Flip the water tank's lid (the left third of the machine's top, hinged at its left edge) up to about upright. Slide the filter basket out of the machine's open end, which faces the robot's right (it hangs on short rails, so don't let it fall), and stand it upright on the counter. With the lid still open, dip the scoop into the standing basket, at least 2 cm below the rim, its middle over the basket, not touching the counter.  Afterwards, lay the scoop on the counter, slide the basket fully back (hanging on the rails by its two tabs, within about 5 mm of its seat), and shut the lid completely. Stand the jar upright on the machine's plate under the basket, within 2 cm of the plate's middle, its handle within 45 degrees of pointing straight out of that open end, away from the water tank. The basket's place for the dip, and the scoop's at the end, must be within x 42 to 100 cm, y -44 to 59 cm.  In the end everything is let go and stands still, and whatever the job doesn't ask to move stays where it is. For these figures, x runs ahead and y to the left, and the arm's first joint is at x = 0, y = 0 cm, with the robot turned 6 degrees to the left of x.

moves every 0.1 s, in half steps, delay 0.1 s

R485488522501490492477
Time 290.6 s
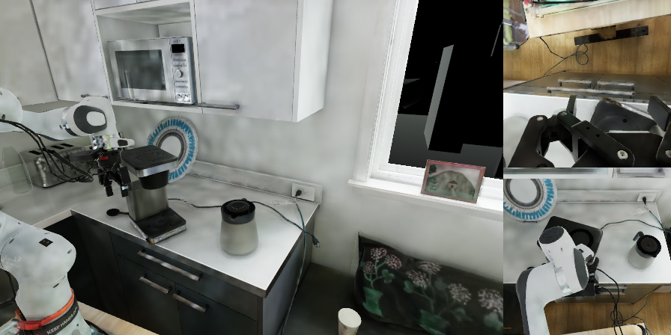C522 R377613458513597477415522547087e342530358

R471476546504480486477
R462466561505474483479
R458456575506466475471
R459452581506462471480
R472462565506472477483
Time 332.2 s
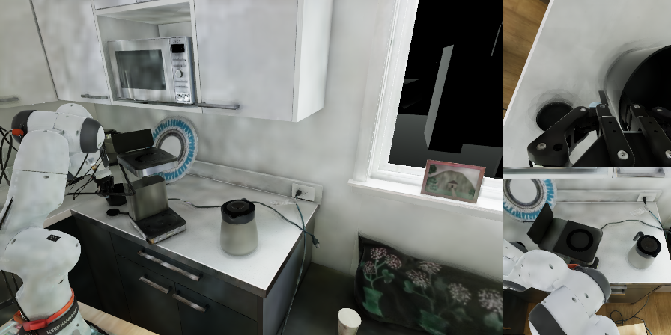C522 R315659548499597523504477597020e359545436

R497482510
R500484510
R501488506
R502494502
R500498500
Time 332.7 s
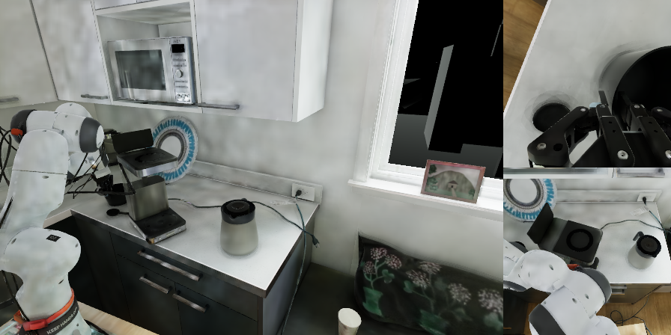C522 R315657550498597526504474597020e359544435

R500470490
R499440480
R515436454491498493511
R535442426482498485511
R535464426480498485509
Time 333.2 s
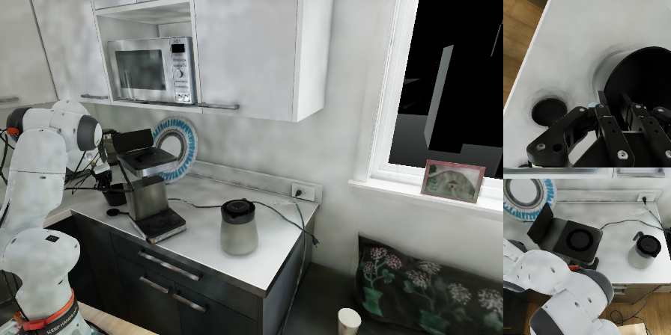C522 R316649548499597525502475597030e359542432

R537500419478496485514
R537530413476496484514
R538550409474496484512
R532546420478498487500
R541534443480498487500
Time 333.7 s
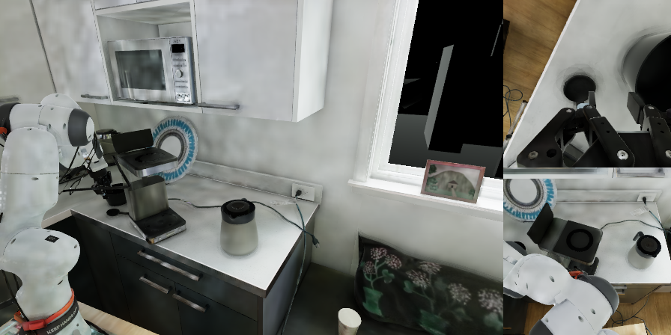C522 R321652536508599514498486599044e358538427

R550520465484498487500
R554512480486496488500
R550510487488496488500
R542508490487498490500
R535508493489498490500
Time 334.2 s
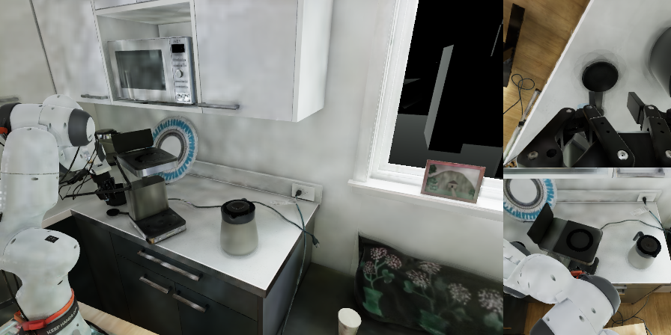C522 R328656532512599507497493600044e359538427

R529506496489498490500
R526506500491498491500
R526506502491498493500
R524508504491498493500
R517508505491498495500
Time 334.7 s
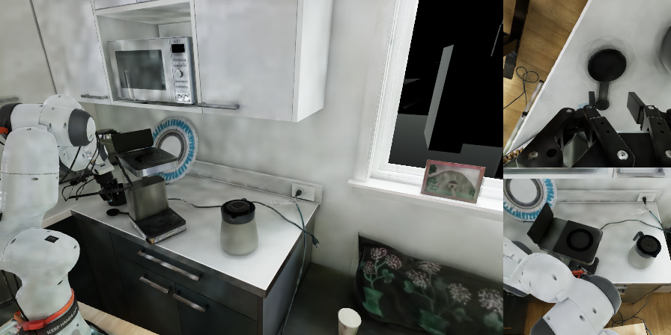C522 R332656530515599504496496600044e359538427

R511508506493498495500
R507508507494498497500
R505508507494498497500
R505508507494498497500
R505506507494500497500
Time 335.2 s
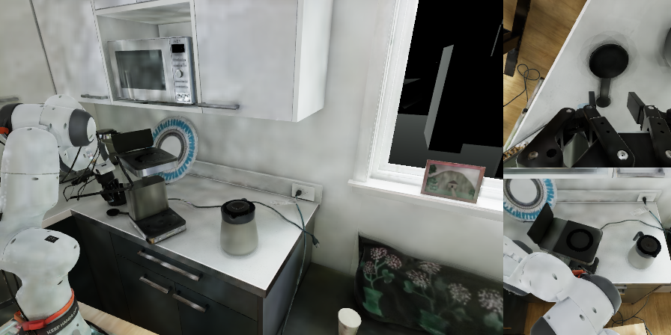C522 R333656530516599503495498600044e359539428

R503506507
R501506506
R497504504
hold
hold
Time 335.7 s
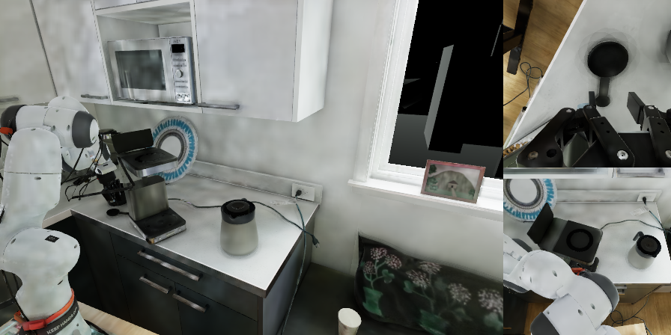C522 R334658531517599501495500600044e360540429

R500496498
R502496498
R503496496
R503498496
R503498496
R503498496
R501498496
R509518497501498496500
R514536498501496494500
R515538496501498494500
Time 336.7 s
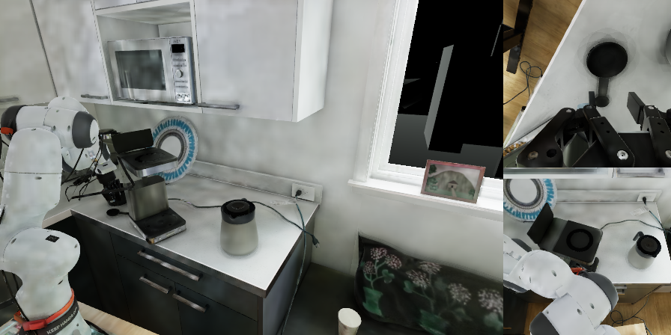C522 R335658532519598501494500600044e359541430

R510550498501498496500
R506552501
R503550505
R499548506
R497542506
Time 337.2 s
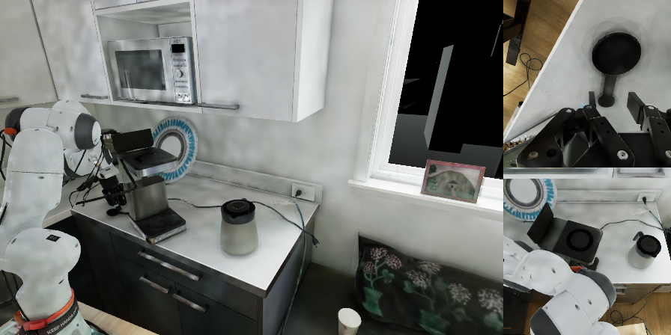C522 R338664531522598500492502600044e360542432

R495538505
R493536505
R493534505
R493534505
R493530503
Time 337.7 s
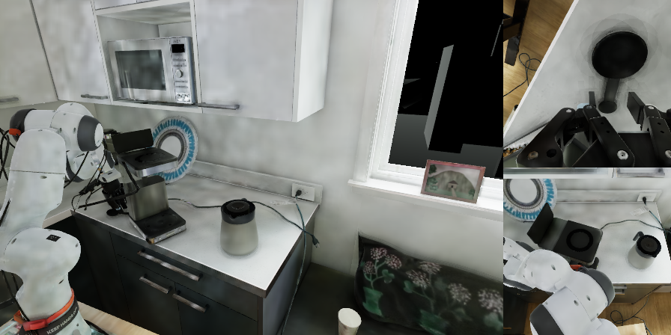C522 R339668531522598500492502600044e360544434

R491526503
R491520503
R489516504
R489514504
R489514504504502503460
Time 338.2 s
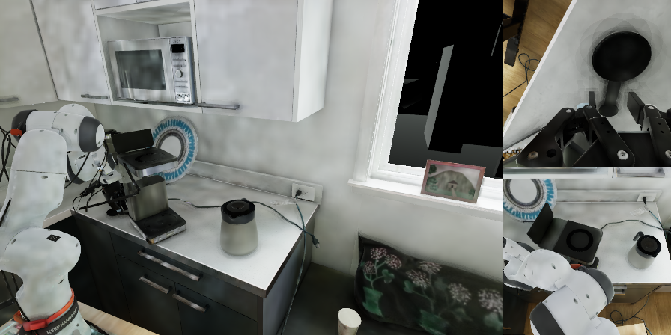C522 R339670531522598500492502600044e360544435

R492514501504502501460
R496510501502500500460
R498506500502500500467
R500500500500500500476
R502498500500500500484
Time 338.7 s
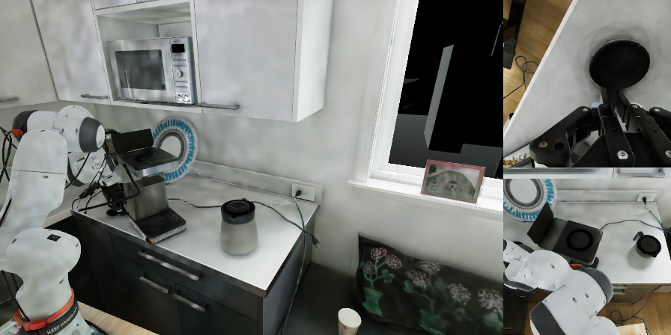C522 R338672532521598502493500600015e360544435

R502498500500500500485
R502498500500500500485
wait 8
R500470500
R500440500
R493408509501496494490
R485384516500492488490
R471370530497486481490
R459366544498482475490
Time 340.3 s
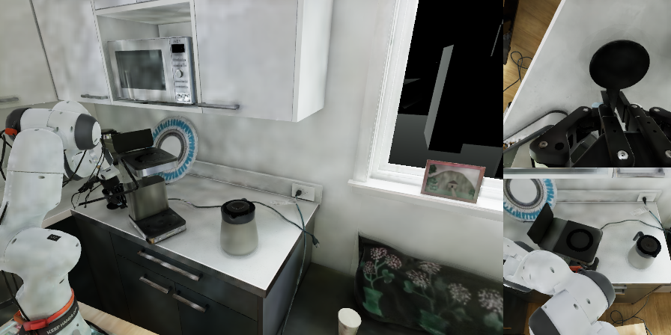C522 R338659535526596505491497600015e358542432

R453380568498480471490
R454394588499480469490
R461434599498482471490
R466470606495486477490
R472500603495488481490
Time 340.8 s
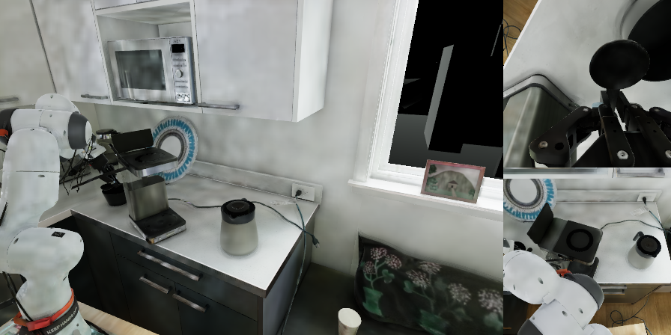C522 R330638548541590513479495598015e351544434

R482516580492492487490
R484522568492494489490
R485520558491496491490
R484514552493496491490
R483512544493496491490
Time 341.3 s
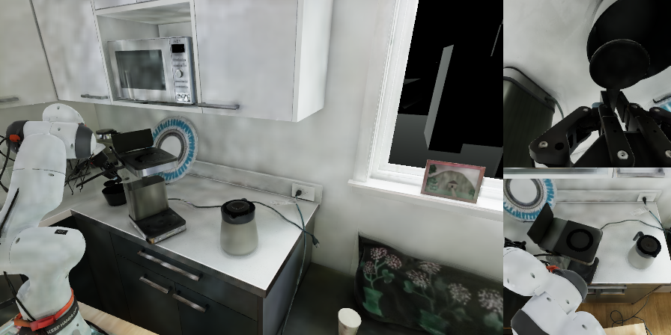C522 R327640560547587515475497597015e346554444

R486510536493496493490
R487510530493496493490
R492510527495496493490
R492508523495496493490
R493510521493496493490
